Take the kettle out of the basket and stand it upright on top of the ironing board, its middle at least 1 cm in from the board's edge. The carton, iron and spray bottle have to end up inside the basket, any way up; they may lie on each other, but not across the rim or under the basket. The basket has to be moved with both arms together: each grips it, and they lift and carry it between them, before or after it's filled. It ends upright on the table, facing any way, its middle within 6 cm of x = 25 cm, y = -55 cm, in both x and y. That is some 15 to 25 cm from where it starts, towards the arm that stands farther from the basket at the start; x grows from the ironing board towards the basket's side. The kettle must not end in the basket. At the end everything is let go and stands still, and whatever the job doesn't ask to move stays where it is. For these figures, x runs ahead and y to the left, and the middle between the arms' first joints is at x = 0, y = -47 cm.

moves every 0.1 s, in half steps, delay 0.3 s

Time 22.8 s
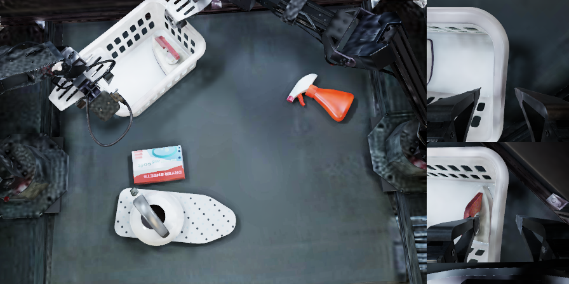C576 R484706383459591509435478427037 L438709335508599508569489572033

R500520489497498497484 L501496503501498498486
R498520489497498497484 L501498503501498498486
R500520489497498497484
R500498483 L501476496
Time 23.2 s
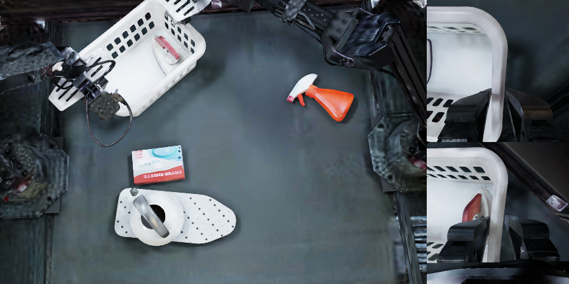C576 R484706384459591509435478427017 L437709334508599507568489572014

R500476477 L502452490
R498452470 L504430484
R496428469 L505422481
R497440478 L504444489
R498456487 L503470497
R496462492505496504490 L504484501
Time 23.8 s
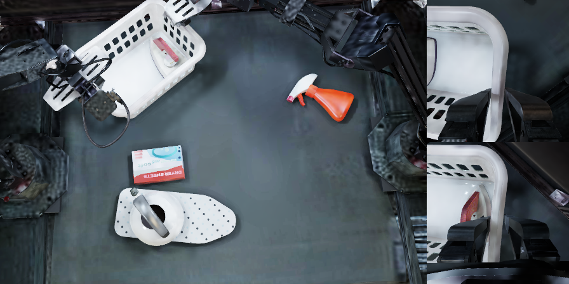C576 R484703380462592506434477428017 L437701332508599506568490573014

R498464495505496504490 L504488501
R498464495505496504490 L503488503
R498464495505496504490 L503488503
R496470494505496504490 L504492501
